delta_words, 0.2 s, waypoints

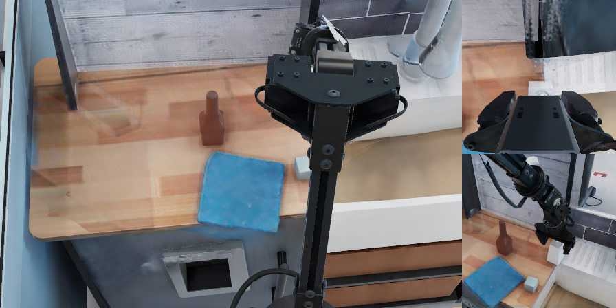R 105 798 563, 0 95 31, 100 -1 4, 55. Camera 856, 0 87 49, 100 0 0

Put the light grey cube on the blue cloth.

R right 1 up 32 near 16 tipnear 2 ccw 1 open 1
